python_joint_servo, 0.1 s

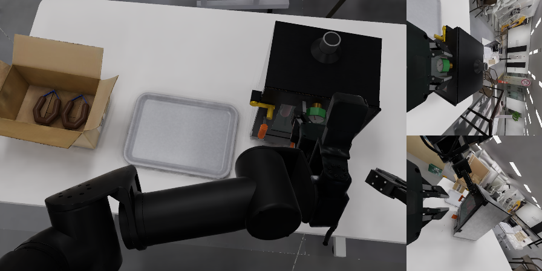R joints 12 -45 -6 -100 -68 44 37, 398 -264 198, 50 80 -34, 41 -56 -72, 25. L joints 139 179 108 -85 63 15 76, 493 -137 237, 87 -3 -49, -3 -100 0, 51. Camera 153 21 894, 37 6 -93, 17 -99 0
right.servo_j([0.212, -0.792, -0.098, -1.742, -1.180, 0.761, 0.651])
right.gripper.move(0.025)
left.servo_j([2.434, 3.131, 1.880, -1.475, 1.101, 0.259, 1.325])
left.gripper.move(0.051)

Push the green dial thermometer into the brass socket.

right.gripper.move(0.026)
left.servo_j([2.438, 3.128, 1.876, -1.479, 1.104, 0.261, 1.329])
left.gripper.move(0.052)
